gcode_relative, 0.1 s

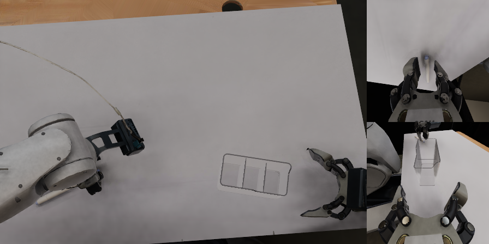R 248 -220 62, 23 94 -24, 97 -24 0, 101. L 307 194 21, 0 0 -100, -92 -39 0, 36. Camera 167 19 921, 25 -2 -97, -8 -100 0

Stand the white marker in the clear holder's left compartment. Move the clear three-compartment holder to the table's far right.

T1 G91 G1 X-0.2 Y0.8 Z-0.5 A0.0 B0.0 C0.0 S100.4
T2 G91 G1 X1.1 Y1.1 Z-1.1 A0.2 B-0.1 C-0.1 S35.3
